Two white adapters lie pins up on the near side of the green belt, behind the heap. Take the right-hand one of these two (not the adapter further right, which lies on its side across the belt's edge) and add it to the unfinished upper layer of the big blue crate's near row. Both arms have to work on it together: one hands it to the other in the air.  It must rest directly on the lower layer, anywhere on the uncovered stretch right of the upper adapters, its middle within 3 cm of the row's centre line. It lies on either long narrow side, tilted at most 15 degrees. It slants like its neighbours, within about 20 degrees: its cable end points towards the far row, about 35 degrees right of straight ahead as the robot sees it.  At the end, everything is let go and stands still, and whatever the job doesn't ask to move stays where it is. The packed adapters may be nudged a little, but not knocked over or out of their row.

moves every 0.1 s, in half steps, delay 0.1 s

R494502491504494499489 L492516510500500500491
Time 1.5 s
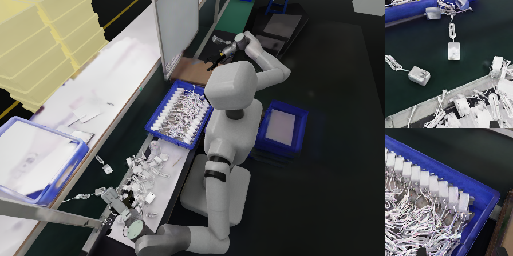C557 R529707509419557484480499598071e627676455 L424714296442558557569498572070e529717257

R488504480508488499489 L485532519500500500492
R476508458516474499492 L467564545498500498494
R467512439524462498500 L452586562497502496500e477510510
R460512428528456497500 L444594581497504494500e459510511
R458512424528454497500 L438598582493502493500
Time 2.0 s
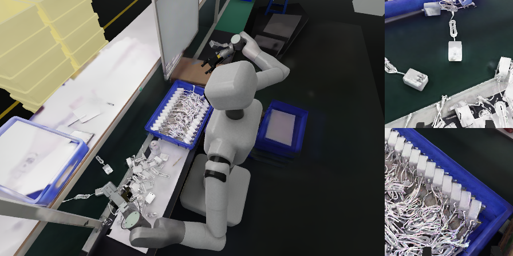C557 R524708501424561477461486591060e626676457 L416728305442559556569499573062e525720260

R457514422528452497500 L431588592493504493500
R457514422528452497500 L430582594495504493500
R458514424528452497500 L423578593493504493500
R458514424530452497500 L421576594490504492500
R458512426528454497500 L421570592490504490500
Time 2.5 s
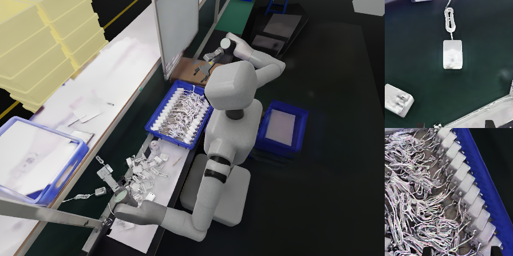C557 R514711484436569466431468565060e622674462 L400749323446566552569500572062e509724268

R459510428526456499500 L423566589490504488500
R470510448520468498500 L441548566492502491500
R481506463512480498500 L458528546495502495500
R491504483506490499500 L479512520
R497502492 L492502510
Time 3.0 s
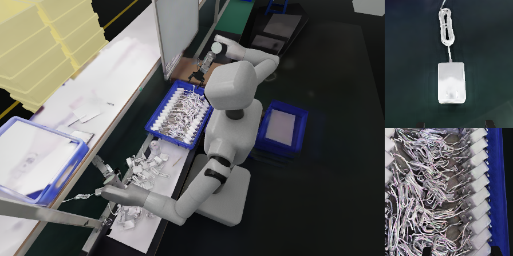C557 R506713470448577463415459533060e615671470 L384764340453575547571500570062e489723283

hold
hold
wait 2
L492510510495500495494
L483518517488502490494
L473528531488502488500
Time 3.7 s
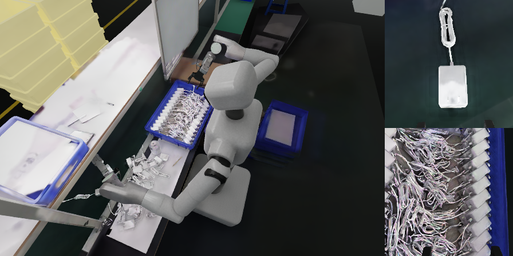C557 R506713469449577463415459532060e615671471 L383766342455577545571500570059e485721286

L464534537490502490500
L470534536495502495500
L473528529
L483522517
L490514512
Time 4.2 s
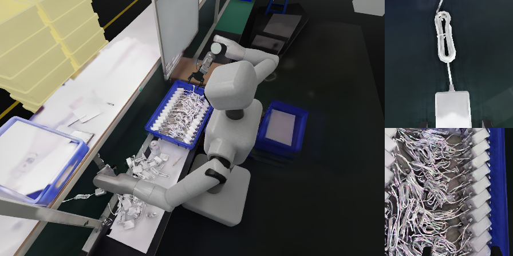C557 R506713469449577463415459532060e615671471 L376773349460582541572500569056e476717296

L493504505500498500460
L496502503500498500460
L500500500500500500460
L500500498500500500465
L500500498500500500465
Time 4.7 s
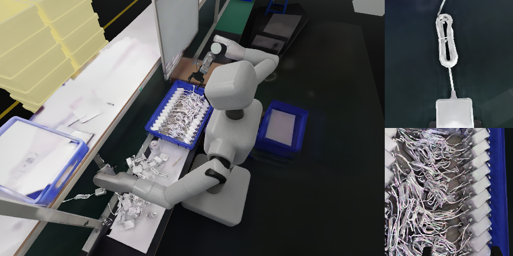C557 R506713469449577463415459532060e615671471 L375775350460582541572500569035e475717298

L500500498500500500465
R498500498 L507498493
R497502496502498502500 L514496485
R492502491502494502500 L524486475507502495490
R488502488504492501500 L531476472515504491490
R481504483507488503500 L529458482525508483490
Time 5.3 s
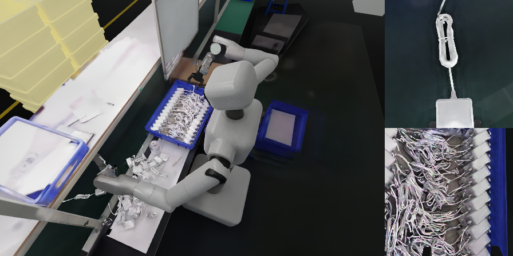C557 R505713469449577463414458530060e615670471 L378773349462582543573497568035e477717295

R476504480509486503500 L529446503536514475490
R473506474509482503500 L531432525540514472490
R468504471511480504500 L542428541539514470490
R468506469511478504500 L561430566539516470490
R468506467511478504500 L569434575537516471490
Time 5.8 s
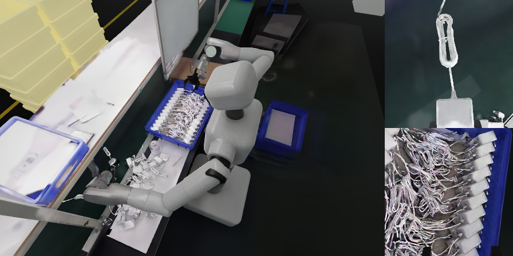C557 R498715463452579462413453513060e608668476 L390758355489567573575458550035e474712290

R466506468513478504500 L579442589532516474490e500502502
R466506468513478504500 L585446596528516477490e507510503
R467506465511478504500 L592460595521516480490
R468508467511478502500 L595464599519514480490
R468508467513478502500 L598464604518512485490
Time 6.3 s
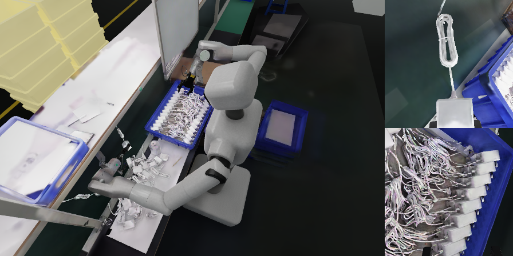C557 R491716456456581462414450494060e599665482 L408745375510548587569433529035e474714291

R466506470513478504500 L598466602516512485490
R466506468511478504500 L602470601514512485490e528536531
R466508470511480504500 L602474601512510488490e519522515
R466508470513480504500 L605484597508510490490
R468508469513478504500 L611490594504512491490
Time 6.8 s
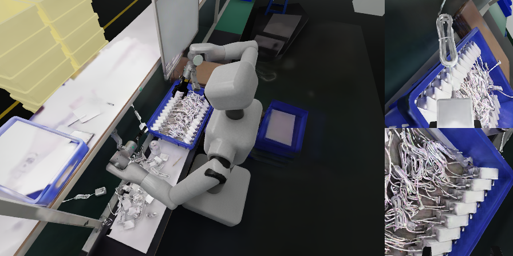C557 R482718448460584463419449473060e587661487 L431735401523533591561421513035e481722299

R471506473511480502500 L613488595504510491490e524522530
R473506476509484503500e452474507 L613490593503510491490
R478504482507488503500e462476503 L611496587503510493490
R480496489507490503500 L611494586503508493490
R482494493505494503500 L584496562501506496490
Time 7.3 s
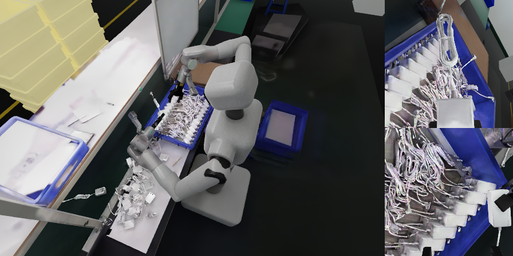C557 R476720442464586464426450455060e575656489 L460734426532529590555417507035e488729308

R489498496504496501500 L560496542502506498490e511506514
R496498499 L528498517e498498498
L511502504
hold
hold
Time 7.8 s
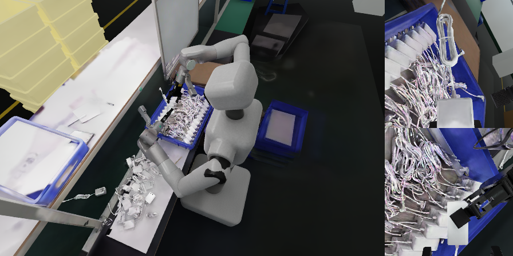C557 R474720440464587465427451452060e572655489 L470733433536528589554416504035e492731313

hold
hold
hold
R495510497500500500487
R491522494500500500487
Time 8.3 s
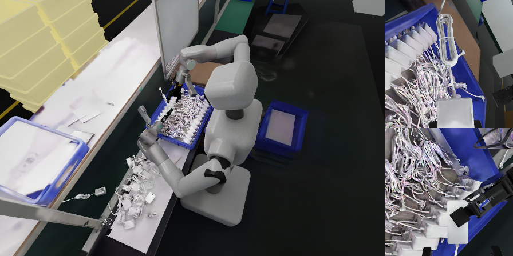C557 R474720441464587466427451452059e572655489 L470733433536528589554416504035e492731313

R487542484498500498491
R484554479
R486554478
R488548480
R492534487
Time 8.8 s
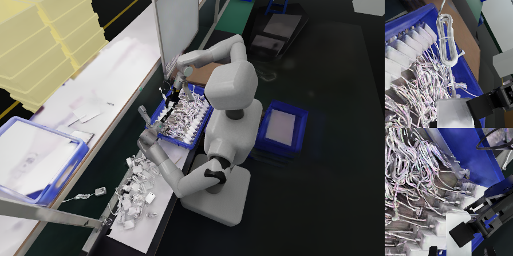C557 R469729437463586465427450453048e566655489 L470733433536528589554416504035e492731313

R496522491e481488497
R499512494500500500460e489486498
R498502498502500500460
R498498498500500500463
R502500498500500500475
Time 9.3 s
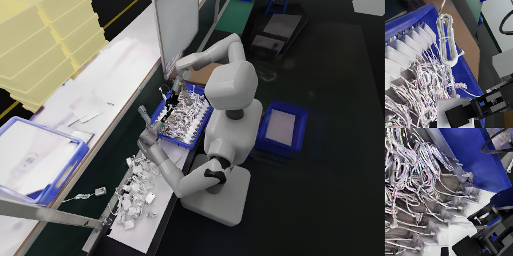C557 R468733436464587465427451452025e562653489 L470733433536528589554416504035e491731313

R502500498500500500475
R502500498500500500475
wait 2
L500500500500500500525
L500500500500500500525
R502502500 L497498486500500500522
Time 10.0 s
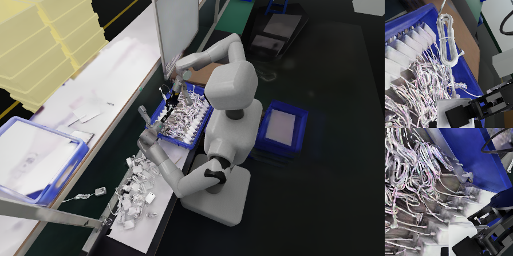C557 R469733436464587466427451452025e562653489 L470733433536528589554416504045e491731312

R503502504 L497496472500500498506e480488457
R532516508501498492490 L492494445e479484427
R561528511501498486490 L488500421
R591540520502498479490 L488496411
R610544525503496473490 L489494408
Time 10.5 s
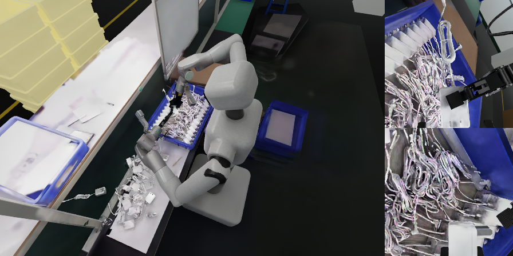C557 R477737437471589466424457451025e566654489 L469731421536527589554416504059e489728300

R617550530504496469490 L489494408e494466401
R614550532504496467490 L487492409e492454398
R607560531504496465490 L490500421
R603568528503496461490 L493498438
R581568522503494463490e460488503 L496500466e494466454
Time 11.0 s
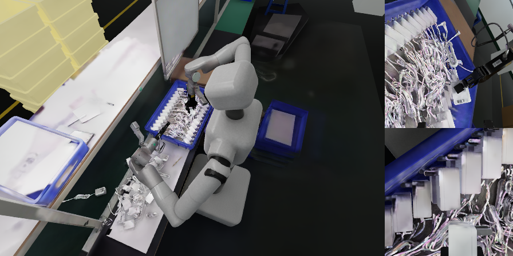C557 R505751444499595469418482446025e574657489 L466729401536527589554416504059e488721280

R557564514504494469490e437482501 L497502484e484464466
R528542511505496481490 L501502494
R513526506502498489490
R506514501
R504506499 Le492484489
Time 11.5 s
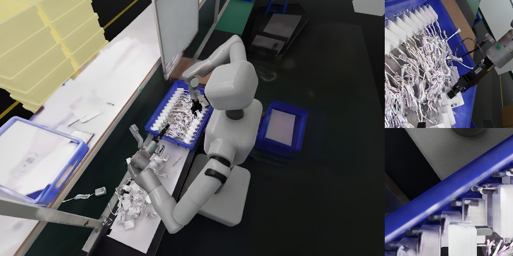C557 R516762447518594471418499443025e565656489 L466729397536528589554416505059e487716275

Le492484489
hold
hold
hold
hold
R500504502
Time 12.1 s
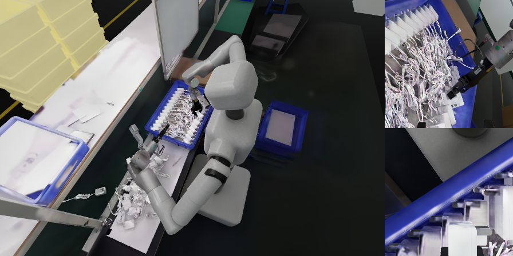C557 R516762447519594471418499443025e565656489 L466729397536528589554416505059e486715274

R500508502
R503510504502500498490
R503506504
R500506502
R500508502
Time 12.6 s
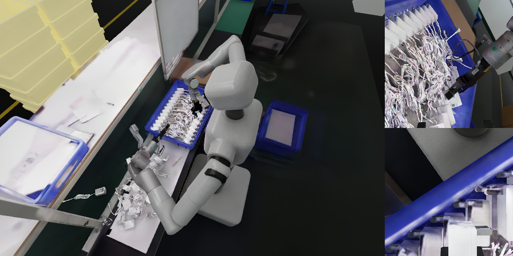C557 R516764448520594472418500443025e564656489 L466729397536528589554416505059e485714274

R500506502e489490498
R500506502e489490498
R496504503
R498508502
R500500500
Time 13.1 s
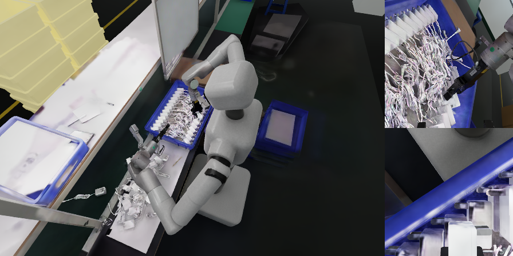C557 R517765448520594472418500443025e562655489 L466729397536528589554416505059e485714274

hold
hold
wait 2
R500498502500500500517
R500498502500500500517
R498490502500500500515
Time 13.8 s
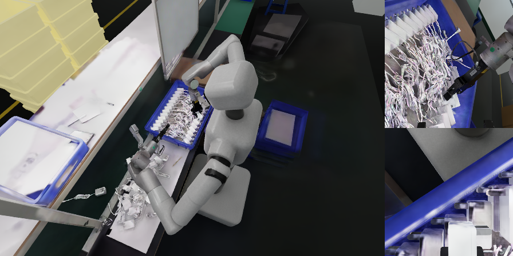C557 R517765448520594472418500443031e562655489 L466729397536528589554416505059e485714274

R498482502500500500505
R493458505
R490440510
R477418520
R470406528
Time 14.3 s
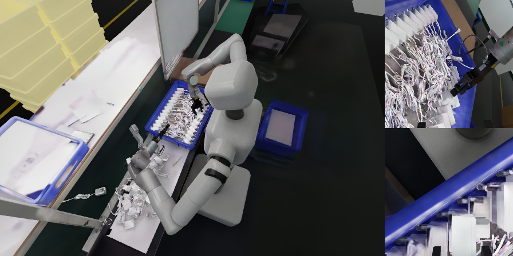C557 R517756449522593472418502443041e566653489 L466729397536528589554416505059e485714274

R470424526
R477446520
R490472510
R493488505e496486499
R498498500e494488499
